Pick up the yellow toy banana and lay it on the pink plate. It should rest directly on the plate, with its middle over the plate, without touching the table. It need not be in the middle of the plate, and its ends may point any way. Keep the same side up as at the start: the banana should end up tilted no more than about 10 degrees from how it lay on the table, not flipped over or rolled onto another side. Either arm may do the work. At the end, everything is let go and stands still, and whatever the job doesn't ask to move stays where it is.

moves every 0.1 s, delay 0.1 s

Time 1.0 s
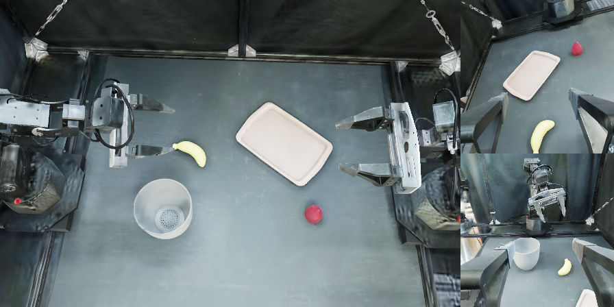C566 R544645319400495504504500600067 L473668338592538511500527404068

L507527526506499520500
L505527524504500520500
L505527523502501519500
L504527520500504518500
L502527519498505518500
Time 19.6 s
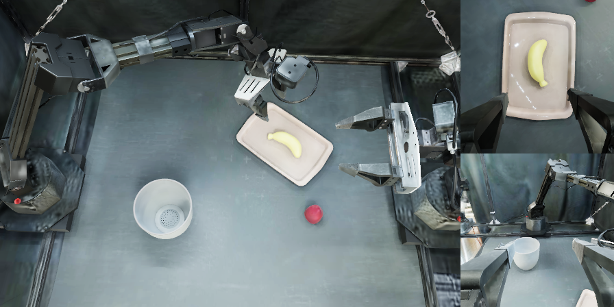C566 R544645319400496504504500600067 L527695366542586472443501418067

hold
hold
hold
hold
hold
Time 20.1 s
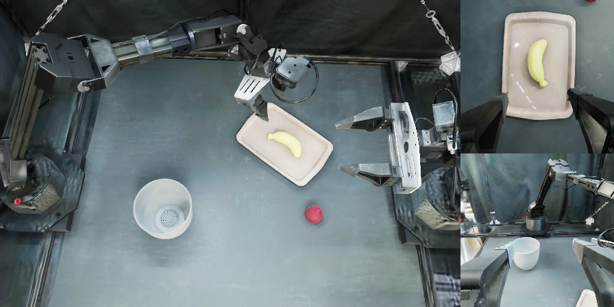C566 R544645319400496504504500600067 L527695366542586472443501418067

done
